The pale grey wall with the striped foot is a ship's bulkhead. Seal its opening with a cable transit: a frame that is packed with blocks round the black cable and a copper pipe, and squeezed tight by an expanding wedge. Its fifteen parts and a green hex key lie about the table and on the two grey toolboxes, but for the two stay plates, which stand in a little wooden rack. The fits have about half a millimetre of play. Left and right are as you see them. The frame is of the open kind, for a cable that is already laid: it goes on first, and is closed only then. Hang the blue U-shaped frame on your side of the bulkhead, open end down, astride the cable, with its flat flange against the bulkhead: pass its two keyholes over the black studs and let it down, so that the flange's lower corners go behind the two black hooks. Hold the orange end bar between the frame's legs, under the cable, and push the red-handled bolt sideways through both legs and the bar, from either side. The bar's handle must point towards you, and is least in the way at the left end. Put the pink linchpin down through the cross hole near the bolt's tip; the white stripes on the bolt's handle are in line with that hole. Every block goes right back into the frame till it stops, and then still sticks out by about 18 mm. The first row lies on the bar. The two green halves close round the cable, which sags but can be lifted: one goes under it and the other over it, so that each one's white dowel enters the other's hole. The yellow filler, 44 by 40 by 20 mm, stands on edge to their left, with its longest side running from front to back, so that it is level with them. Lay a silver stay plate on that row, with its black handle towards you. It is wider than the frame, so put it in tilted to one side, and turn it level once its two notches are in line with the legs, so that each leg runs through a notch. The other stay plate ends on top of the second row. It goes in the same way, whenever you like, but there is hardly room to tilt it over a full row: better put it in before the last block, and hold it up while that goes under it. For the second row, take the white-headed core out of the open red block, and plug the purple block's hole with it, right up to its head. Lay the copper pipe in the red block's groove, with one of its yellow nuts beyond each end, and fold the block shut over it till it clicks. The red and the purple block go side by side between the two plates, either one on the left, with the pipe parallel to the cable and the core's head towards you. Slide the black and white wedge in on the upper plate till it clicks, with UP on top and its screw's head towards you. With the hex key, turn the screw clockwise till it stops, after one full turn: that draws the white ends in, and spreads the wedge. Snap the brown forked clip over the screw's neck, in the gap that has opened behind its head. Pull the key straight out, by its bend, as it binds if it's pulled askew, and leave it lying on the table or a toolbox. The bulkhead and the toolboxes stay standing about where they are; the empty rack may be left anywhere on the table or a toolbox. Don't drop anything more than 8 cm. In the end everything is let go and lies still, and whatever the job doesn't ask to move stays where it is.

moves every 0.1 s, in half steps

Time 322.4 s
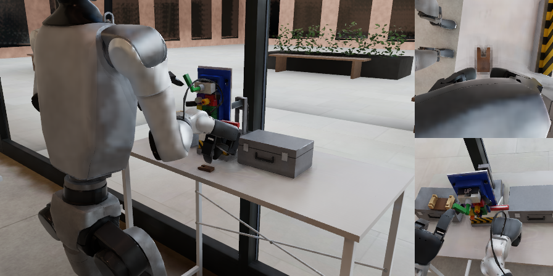C517 R504589476479597514554500584020e484556415 L475549491565549558567427487090e401547477

L517472501510504494500
L522468494510506494500
L525466489510510494500
L531470484509512495500
L536474477509516495500
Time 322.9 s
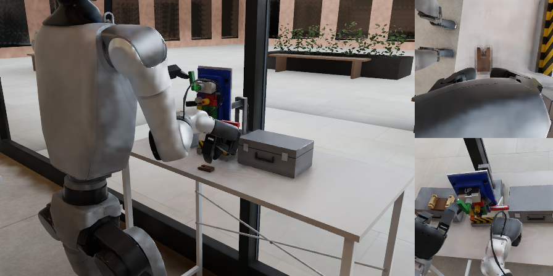C517 R504589476479597514554500584020e484556415 L480544490569544557564426480090e404547479

L540482473506518495500
L542494472504518499500
L540506470501518502500
L539516471498518504500e531500508
L533526474494516508500e527500506
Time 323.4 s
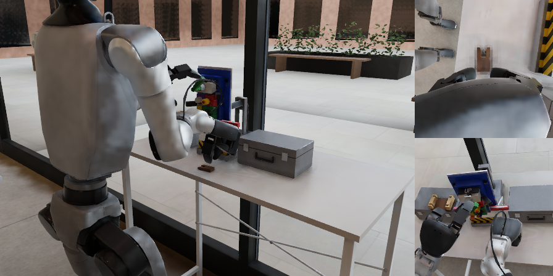C517 R504589476479597514554500584020e484556415 L488544484576543549561426471090e411548480

L529536475491514508500
L520544480488510511500
L514548483486508512500
L502548490486504512500
L495550494486500512500
